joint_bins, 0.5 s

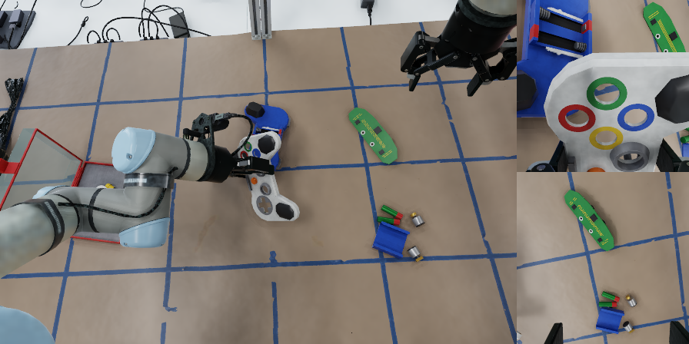R joints 85 -87 88 -90 -90 6, 526 -292 335, -3 0 -100, -20 -98 1, 88. L joints -96 -111 -124 -18 51 -3, 505 17 97, 17 -64 -74, -22 -76 61, 74. Camera 171 -12 823, 42 4 -91, -3 -100 -6

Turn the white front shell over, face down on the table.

128 128 128 128 128 128 255 142 122 109 215 88 201 101
